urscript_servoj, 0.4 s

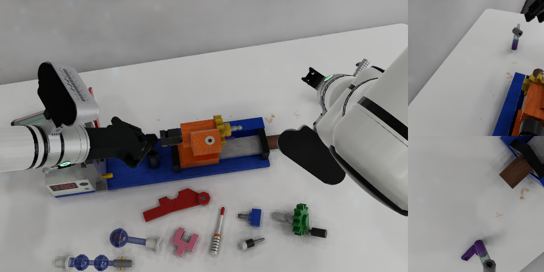R joints 118 112 -70 78 177 6 88, 500 -210 135, 57 -21 -79, 63 73 26, 33. L joints -43 -97 -70 -36 73 -57 86, 459 91 105, 26 -71 -66, -92 -39 6, 0. Camera 110 55 785, 45 -7 -89, -15 -99 0
servoj([2.0621, 1.9565, -1.2156, 1.3575, 3.0938, 0.1075, 1.5394]) # right
rq_move(117) # right
servoj([-0.7524, -1.6954, -1.2155, -0.6352, 1.2682, -0.9928, 1.5017]) # left
rq_move(255) # left

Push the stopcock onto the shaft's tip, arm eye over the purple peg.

servoj([2.0715, 2.1098, -1.3494, 1.1683, 3.0954, -0.1492, 1.6137]) # right
